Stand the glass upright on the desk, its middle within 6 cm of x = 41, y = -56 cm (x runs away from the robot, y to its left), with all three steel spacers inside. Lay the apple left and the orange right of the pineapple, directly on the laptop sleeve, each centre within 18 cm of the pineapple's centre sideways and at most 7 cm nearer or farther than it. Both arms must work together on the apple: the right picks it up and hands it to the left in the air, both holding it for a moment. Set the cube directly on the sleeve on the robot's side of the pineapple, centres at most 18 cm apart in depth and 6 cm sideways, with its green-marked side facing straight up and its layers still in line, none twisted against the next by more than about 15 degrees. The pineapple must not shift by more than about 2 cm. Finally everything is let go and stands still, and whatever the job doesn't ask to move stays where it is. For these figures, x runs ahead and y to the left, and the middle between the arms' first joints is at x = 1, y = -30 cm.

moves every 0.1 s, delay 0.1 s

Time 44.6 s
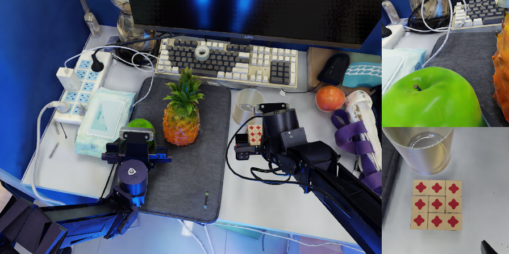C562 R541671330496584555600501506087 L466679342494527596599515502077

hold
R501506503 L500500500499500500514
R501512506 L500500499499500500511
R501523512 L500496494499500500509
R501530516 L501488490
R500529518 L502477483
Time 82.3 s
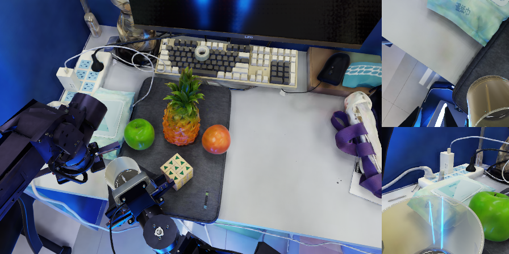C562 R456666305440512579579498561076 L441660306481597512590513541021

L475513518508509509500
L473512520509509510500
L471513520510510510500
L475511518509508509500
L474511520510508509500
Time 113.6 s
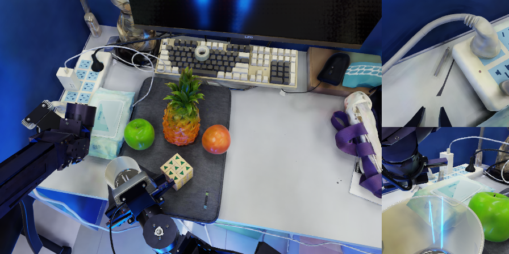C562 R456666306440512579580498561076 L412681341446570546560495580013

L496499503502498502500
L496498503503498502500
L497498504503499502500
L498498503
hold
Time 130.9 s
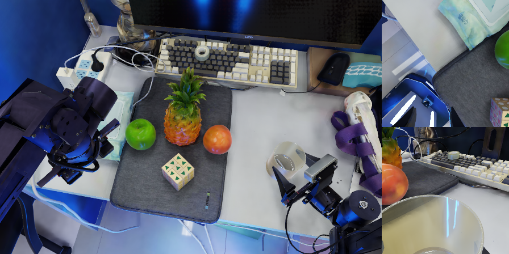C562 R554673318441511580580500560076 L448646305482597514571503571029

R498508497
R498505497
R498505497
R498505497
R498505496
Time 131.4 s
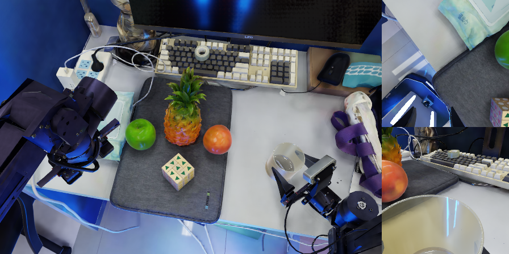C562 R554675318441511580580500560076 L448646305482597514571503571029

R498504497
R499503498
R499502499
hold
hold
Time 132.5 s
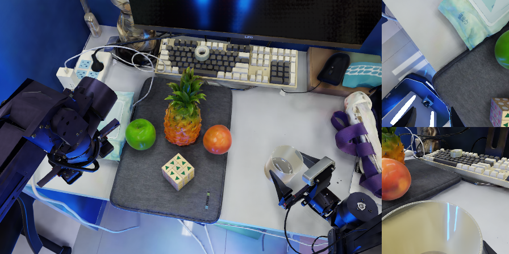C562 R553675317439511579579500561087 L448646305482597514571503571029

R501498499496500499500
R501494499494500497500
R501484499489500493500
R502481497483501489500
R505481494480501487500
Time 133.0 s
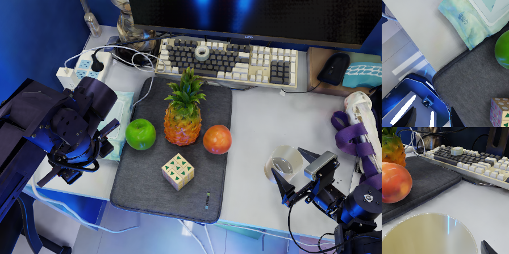C562 R554669317440519578579499561087 L448646305482597514571503571029

R506489489477501487500
R508493484476501487500
R510493481477501487500
R511492480478500487500
R511491480479500487500
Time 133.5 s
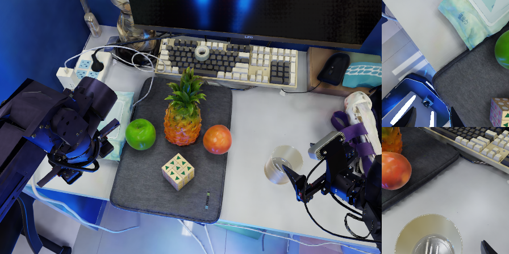C562 R557660314448552568580500561087 L448646305482597514571503571029

R508494483483500490500
R506497486487501493500
R502501490492500497500
R500500495496500499500
R500500497
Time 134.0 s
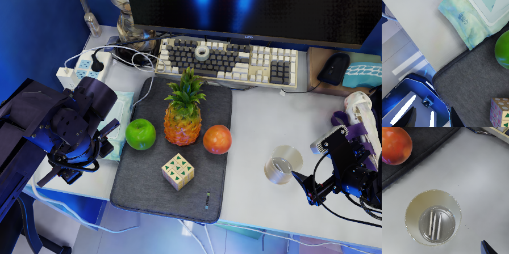C562 R560657309455570556580503560087 L448646305482597514571503571029

hold
hold
hold
hold
hold
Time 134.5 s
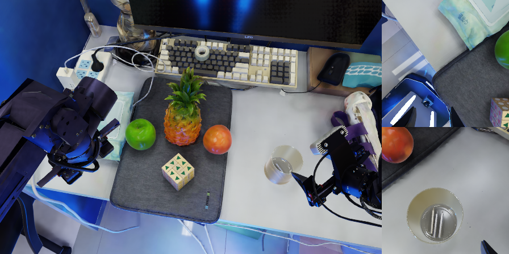C562 R560657308455570555580503560087 L448646305482597514571503571029

hold
hold
hold
hold
hold
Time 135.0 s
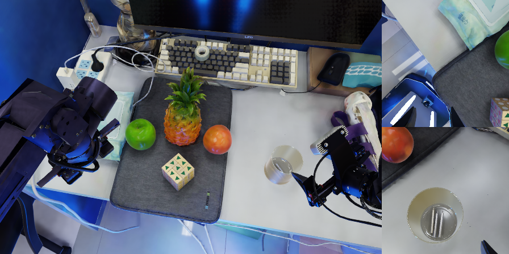C562 R560657308455570555580503560087 L448646305482597514571503571029

hold
hold
hold
hold
hold
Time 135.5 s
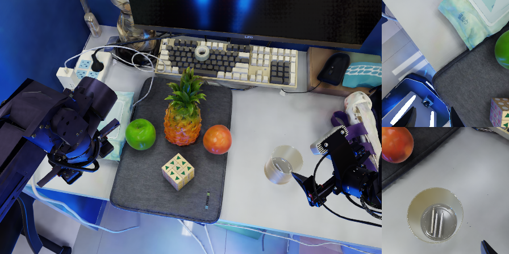C562 R560657308455570555580503560087 L448646305482597514571503571029

hold
hold
hold
hold
hold
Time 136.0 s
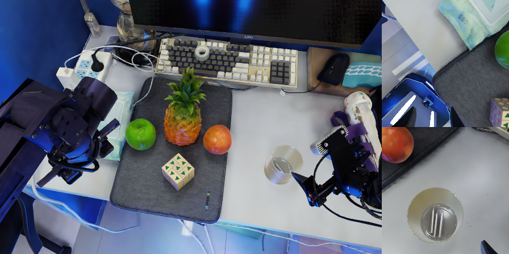C562 R560657308455570555580503560087 L448646305482597514571503571029

done
